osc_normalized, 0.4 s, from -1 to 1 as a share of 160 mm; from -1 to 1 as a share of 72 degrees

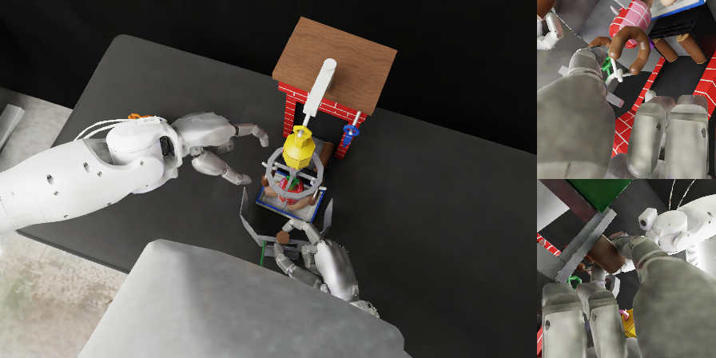R 320 -2 160, 24 90 -35, -97 25 -2, 24, tips -45 -82 194, -44 -112 195, -22 -77 96, -3 -81 91, 17 -87 82. L 444 98 184, -7 -64 -76, 99 -11 0, 70, tips -51 64 198, -51 145 197, -17 82 97, 2 84 90, 22 86 82. Camera 197 -12 875, 30 9 -95, 28 -96 0

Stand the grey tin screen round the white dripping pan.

[0.249, 0.093, -0.067, 0.006, -0.002, -0.176, 1.00, 0.000, 0.000, 0.000, 0.000, 0.000, 0.000, 0.000, 0.000, 0.000, 0.000, 0.000, 0.000, 0.000, 0.000, 0.000, 0.000, 0.000, 0.000, 0.000, 0.000, 0.000, -0.52, 0.000, 0.000, 0.000, 0.000, 0.000, 0.000, 0.000, 0.000, 0.000, 0.000, 0.000, 0.000, 0.000, 0.000, 0.000]
